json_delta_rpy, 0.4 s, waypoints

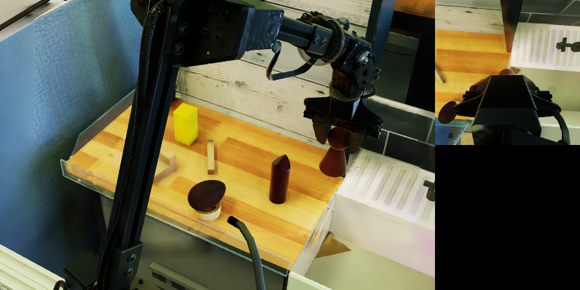R 384 -64 123, 27 3 -96, 9 -100 -1, 30. Camera -192 -222 604, 65 39 -65, 52 -86 0

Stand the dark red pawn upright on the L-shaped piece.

{"arm": {"position": {"x": -60.3, "y": 11.5, "z": 13.1}, "rotation": {"roll": 0.0, "pitch": -1.1, "yaw": -0.4}, "grip": 0.39}}
